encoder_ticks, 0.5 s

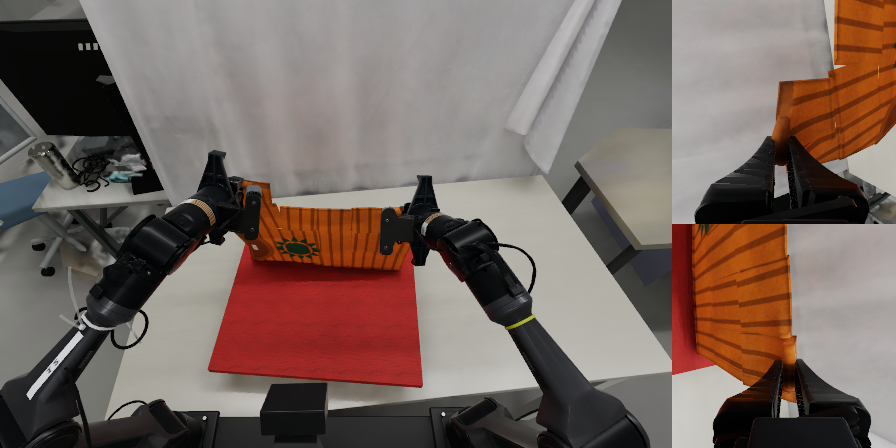R joints 25 70 -76 -12 49 -64, 335 -179 377, 79 19 -59, 60 -4 80, 11. L joints -39 75 -90 32 53 63, 343 141 456, 90 -17 -41, -38 20 -91, 11. Camera -100 -50 889, 63 1 -78, -1 -100 -3
2338,2840,1180,1910,2603,1314,11,1607,2904,1019,2416,2650,2767,11

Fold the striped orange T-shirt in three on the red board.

2424,2754,1313,1858,2646,1429,0,1527,2802,1164,2443,2695,2667,0
